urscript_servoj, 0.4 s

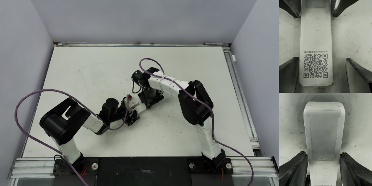R joints 42 127 100 -65 10 99, 313 -22 26, 9 -14 -99, -84 -54 0, 36. L joints -38 101 23 51 20 7, 268 36 19, 46 -78 -42, -86 -52 3, 57. Camera -159 13 945, 51 0 -86, -1 -100 -1
servoj([0.7312, 2.2199, 1.7373, -1.1295, 0.1686, 1.7275]) # right
rq_move(153) # right
servoj([-0.6568, 1.7586, 0.4071, 0.8877, 0.3544, 0.1304]) # left
rq_move(94) # left

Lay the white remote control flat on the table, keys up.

servoj([0.7333, 2.2185, 1.7684, -1.1728, 0.1737, 1.7297]) # right
rq_move(255) # right
servoj([-0.5691, 1.5081, 0.3346, 0.6972, 0.4264, 0.1505]) # left
rq_move(90) # left
